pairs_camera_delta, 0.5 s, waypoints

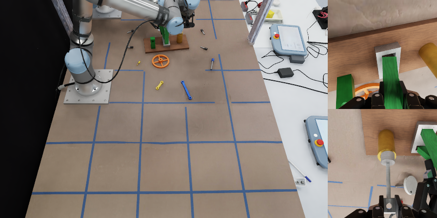R 102 -544 1297, -8 -13 99, -99 12 -7, 20. L -3 -494 1380, 28 87 40, 96 -22 -17, 24. Camera 1018, 0 -51 -86

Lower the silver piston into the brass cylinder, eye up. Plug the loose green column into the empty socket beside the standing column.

R: rotation rx=+0.0 ry=+0.0 rz=+0.1 grip=-20 | L: position x=+11 y=-9 z=+11 rotation rx=-12.9 ry=-9.4 rz=+5.7 grip=-24
